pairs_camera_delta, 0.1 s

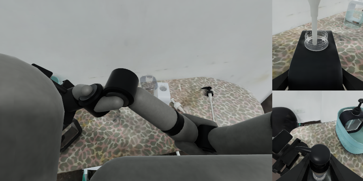R -252 50 369, -90 27 33, 4 -72 69, 29. L -264 146 444, 51 -44 74, 85 39 -35, 50. Base. Camera 509, 0 -70 -72

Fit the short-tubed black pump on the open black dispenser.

R: position x=+0 y=+3 z=+2 rotation rx=-0.1 ry=-0.6 rz=+0.0 grip=-29 | L: position x=+0 y=+0 z=+0 rotation rx=-0.1 ry=+0.0 rz=-0.1 grip=-10 | base forward=+0 left=+0 turn_left=+0.0
